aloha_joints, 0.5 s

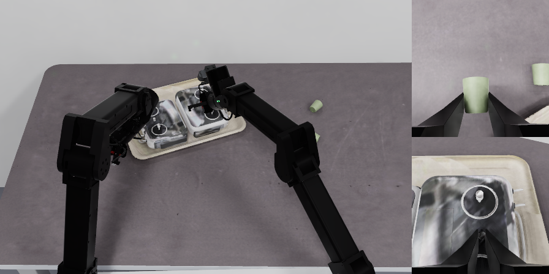R joints 29 151 141 -31 6 5, 606 6 69, 68 27 -68, 35 -94 -1, 8. L joints -16 121 97 -67 -34 -104, 410 287 74, 13 55 -83, 99 -8 11, 26. Camera -392 40 979, 68 -2 -73, -2 -100 0
[-0.284, 2.108, 1.691, -1.176, -0.598, -1.808, 0.28, 0.499, 2.642, 2.454, -0.549, 0.105, 0.088, 0.09]

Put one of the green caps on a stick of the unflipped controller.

[-0.142, 2.224, 2.036, -1.178, -0.047, -2.012, 0.17, 0.501, 2.634, 2.454, -0.572, 0.109, 0.097, 0.28]
